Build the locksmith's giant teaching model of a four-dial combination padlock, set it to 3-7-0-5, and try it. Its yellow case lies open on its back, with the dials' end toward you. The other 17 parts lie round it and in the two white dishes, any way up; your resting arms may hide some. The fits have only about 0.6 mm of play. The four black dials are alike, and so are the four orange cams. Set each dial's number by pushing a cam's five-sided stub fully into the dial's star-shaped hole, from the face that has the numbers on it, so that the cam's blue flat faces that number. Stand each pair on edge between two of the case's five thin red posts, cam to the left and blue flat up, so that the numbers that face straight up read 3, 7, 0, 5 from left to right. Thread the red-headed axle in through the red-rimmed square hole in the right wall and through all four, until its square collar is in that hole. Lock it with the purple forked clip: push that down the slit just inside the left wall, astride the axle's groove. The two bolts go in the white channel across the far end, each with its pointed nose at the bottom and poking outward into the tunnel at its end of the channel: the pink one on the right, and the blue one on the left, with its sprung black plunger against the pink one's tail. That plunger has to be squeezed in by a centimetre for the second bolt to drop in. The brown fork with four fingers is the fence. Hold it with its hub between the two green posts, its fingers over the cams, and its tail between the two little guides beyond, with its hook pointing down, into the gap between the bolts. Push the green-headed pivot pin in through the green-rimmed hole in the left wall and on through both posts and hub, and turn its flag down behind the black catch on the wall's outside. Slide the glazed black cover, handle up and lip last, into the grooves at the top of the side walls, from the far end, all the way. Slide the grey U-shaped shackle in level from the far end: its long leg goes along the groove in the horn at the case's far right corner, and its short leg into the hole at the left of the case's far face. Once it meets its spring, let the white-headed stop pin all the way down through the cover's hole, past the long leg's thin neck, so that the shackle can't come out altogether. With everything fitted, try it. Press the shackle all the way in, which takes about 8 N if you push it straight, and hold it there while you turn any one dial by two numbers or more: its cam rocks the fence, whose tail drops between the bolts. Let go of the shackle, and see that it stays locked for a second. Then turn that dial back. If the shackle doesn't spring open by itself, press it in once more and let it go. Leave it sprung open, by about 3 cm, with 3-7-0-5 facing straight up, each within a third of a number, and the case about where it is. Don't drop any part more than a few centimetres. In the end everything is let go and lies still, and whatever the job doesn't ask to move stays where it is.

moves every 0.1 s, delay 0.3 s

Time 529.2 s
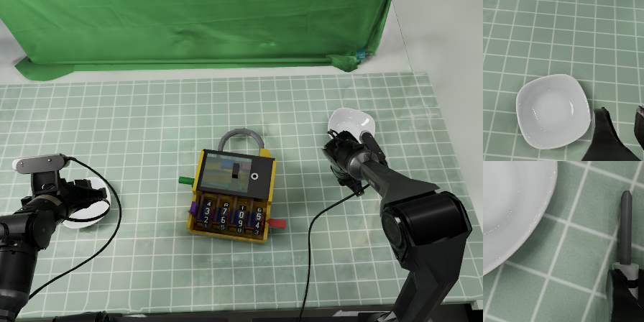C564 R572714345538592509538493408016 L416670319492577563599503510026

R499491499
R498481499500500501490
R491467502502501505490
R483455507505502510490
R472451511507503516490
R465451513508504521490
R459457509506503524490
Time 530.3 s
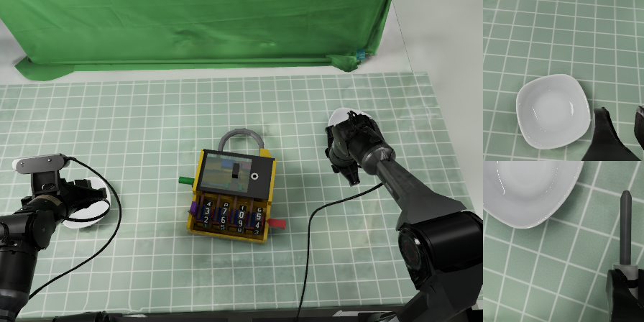C564 R558697347512598514533510406016 L416670319492577563599503510026

R455465499502498526490
R468472500502498519490
R468472499501498519490
R465470497501498521490
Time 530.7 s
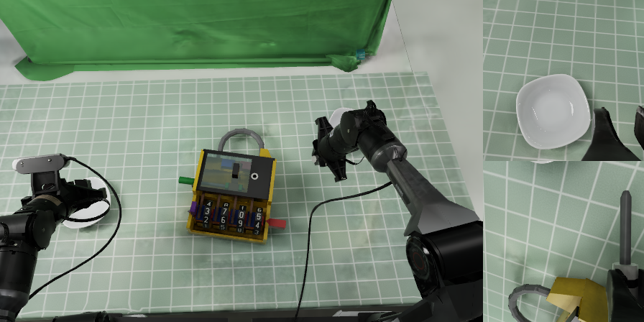C564 R544689346485598514529518406016 L416670319492577563599503510026

R472474499502498517490
R470472497501498519490
R468472494500498521490
R464471491498498525490
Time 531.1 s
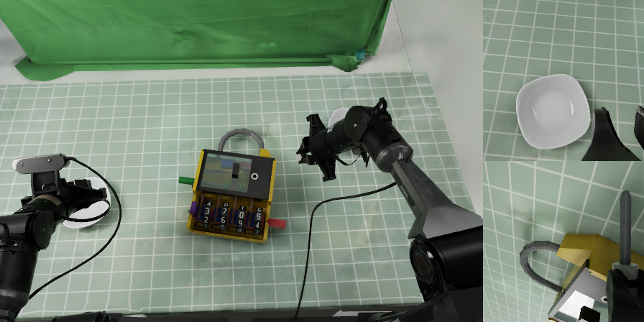C564 R534685344466593513526522406016 L416670319492577563599503510026

R463472488497498527490
R466475488496499527490
R468476488495500527490
R471478490495501526490
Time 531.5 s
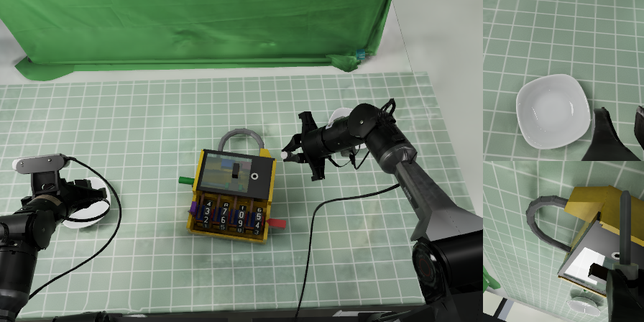C564 R523680342446584510521525405016 L416670319492577563599503510026

R473480492494502526490
R477484496493504526490
R481489499492506525490
R486498502490507522490
